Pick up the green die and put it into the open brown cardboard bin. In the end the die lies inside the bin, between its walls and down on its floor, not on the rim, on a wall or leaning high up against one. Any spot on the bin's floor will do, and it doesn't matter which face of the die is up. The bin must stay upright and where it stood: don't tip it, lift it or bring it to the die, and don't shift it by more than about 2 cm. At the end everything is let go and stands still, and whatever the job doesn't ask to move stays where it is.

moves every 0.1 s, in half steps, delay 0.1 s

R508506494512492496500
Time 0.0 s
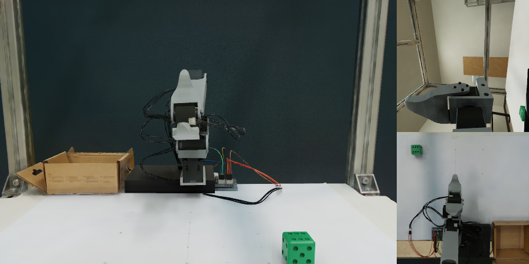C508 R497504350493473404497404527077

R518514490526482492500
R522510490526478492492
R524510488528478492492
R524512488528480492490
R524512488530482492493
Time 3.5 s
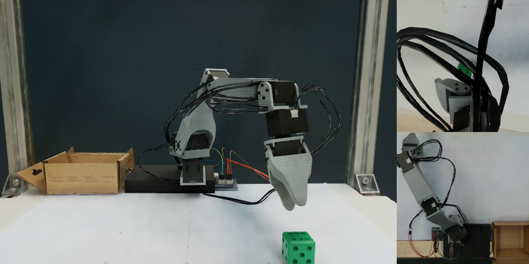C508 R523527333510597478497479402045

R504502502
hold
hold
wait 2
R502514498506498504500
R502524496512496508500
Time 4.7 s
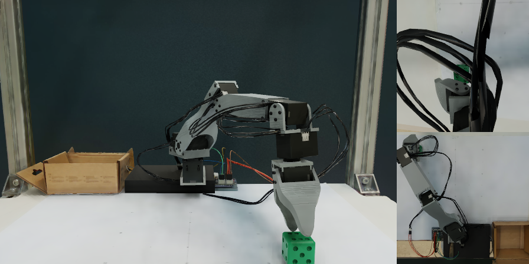C508 R524533333505599489499489401045

R500510500
R500512500
R500516500
R500510500502498502466
R500504502502498502466
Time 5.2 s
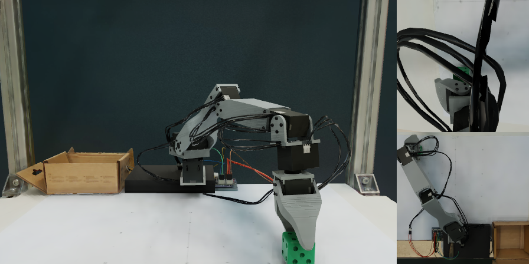C508 R524535333504599490499490401038

R500502502500498500474
R500500500500498500486
R500500500500498500486
R500500500498498500486
hold
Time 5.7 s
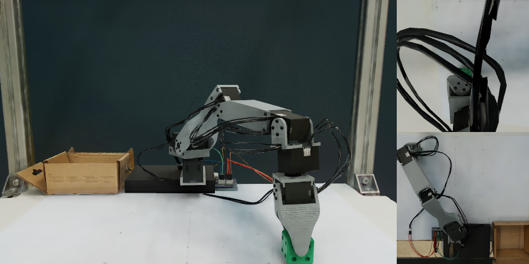C508 R524535333504599490499490401026

hold
hold
hold
R490480504496498498490
R482462508490498496490
R470456510486502494490
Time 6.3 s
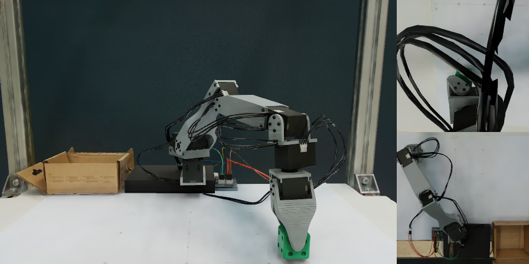C508 R523532335506599488503488401026

R456464512488502496490
R444470514490504500490
R438472516492504502490
R450478512492504502490
R448484512494504504490
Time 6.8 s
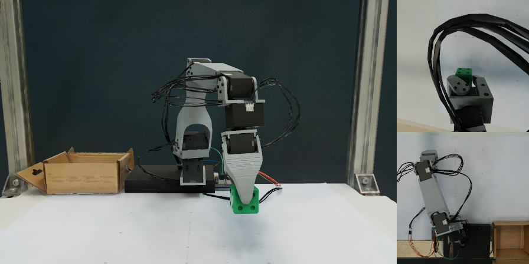C508 R510525339505598481504481402026

R436486515494504506490
R440486514494506506490
R440486516494506506490
R434488521496506508490
R450492516498508506490
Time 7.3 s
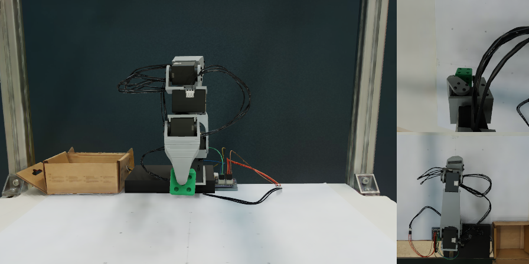C508 R494522344498597477506478403026

R452494522500508508490
R440492530500506510490
R456494522498506508490
R460494528500506508490
R448494540504506510490
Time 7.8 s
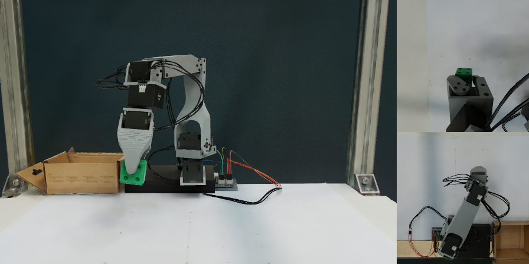C508 R482521350490597479506479402026

R462494528502508508490
R466494532502508508490
R456494548506506510490
R468494534504506508490
R472494538504506508490
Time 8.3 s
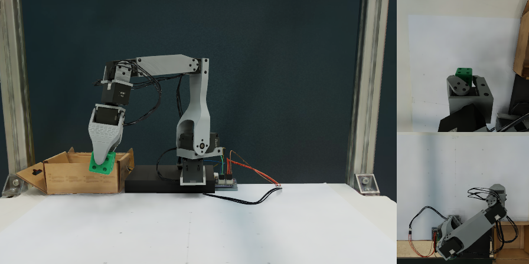C508 R472521360484597485504485401026

R466494556508506510490
R474494540504508508490
R478494542506506506490
R474496560510504506490
R480498546508506504490
